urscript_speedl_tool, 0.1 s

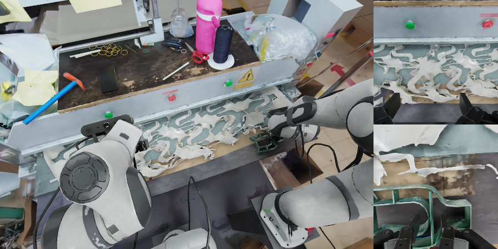R 490 922 422, 0 100 1, 97 0 26, 36. L -199 563 220, -15 87 47, 95 0 31, 88. Camera 1010, 0 88 48, 100 0 0

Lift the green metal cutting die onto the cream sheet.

speedl(in_tool([0.000, -0.001, 0.036, 0.00, 0.00, 0.00]), a=5) # right
rq_move(151) # right
speedl(in_tool([0.000, 0.000, 0.000, 0.00, 0.00, 0.00]), a=5) # left
rq_move(0) # left
